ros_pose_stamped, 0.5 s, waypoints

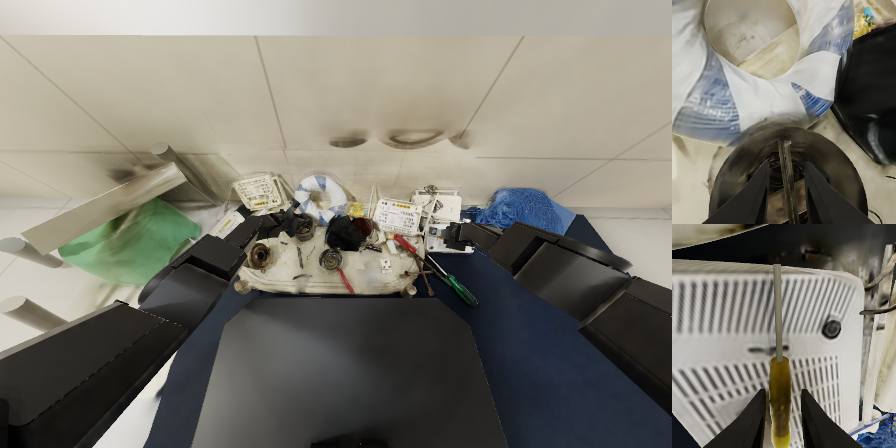R 573 -442 33, 38 -12 -92, 89 -23 40, 22. L 625 166 90, 54 -54 -65, -71 -71 0, 23. Base. Camera 219 23 749, 51 1 -86, 0 -100 0
right_pose: {position: {x: 0.5731, y: -0.4415, z: 0.0332}, orientation: {x: 0.775, y: 0.598, z: 0.118, w: 0.166}}
right_gripper: {position: 0.0221}
left_pose: {position: {x: 0.6247, y: 0.1656, z: 0.0899}, orientation: {x: 0.839, y: -0.349, z: 0.387, w: 0.159}}
left_gripper: {position: 0.0231}
base: {forward: 0.0000, left: 0.0000, turn_left: 0.000}

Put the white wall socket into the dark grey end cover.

right_pose: {position: {x: 0.5767, y: -0.4433, z: 0.0567}, orientation: {x: 0.776, y: 0.595, z: 0.106, w: 0.181}}
right_gripper: {position: 0.0231}
left_pose: {position: {x: 0.6148, y: 0.1531, z: 0.1070}, orientation: {x: 0.839, y: -0.354, z: 0.377, w: 0.168}}
left_gripper: {position: 0.0239}
